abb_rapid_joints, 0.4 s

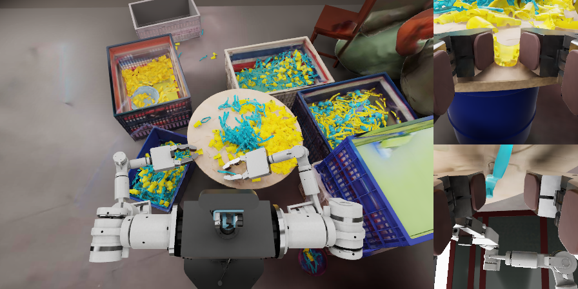R joints 118 -89 78 76 -119 91 105, 390 -16 23, -5 82 -57, -100 -5 1, 50. L joints -98 -82 79 -79 -86 86 90, 534 168 19, 28 -94 -17, -96 -29 0, 28. Camera -102 27 1354, 46 1 -89, 0 -100 -1
T_ROB_R: MoveAbsJ [118.4,-89.1,77.9,76.3,-119.1,90.9,104.6], vmax, fine, tool0;
T_ROB_R: g_MoveTo 50.2;
T_ROB_L: MoveAbsJ [-98.1,-82.5,79.1,-78.7,-86.1,85.5,89.6], vmax, fine, tool0;
T_ROB_L: g_MoveTo 28.0;

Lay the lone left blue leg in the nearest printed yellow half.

T_ROB_R: MoveAbsJ [118.6,-89.0,77.7,76.0,-119.2,91.1,104.7], vmax, fine, tool0;
T_ROB_R: g_MoveTo 50.1;
T_ROB_L: g_MoveTo 27.8;
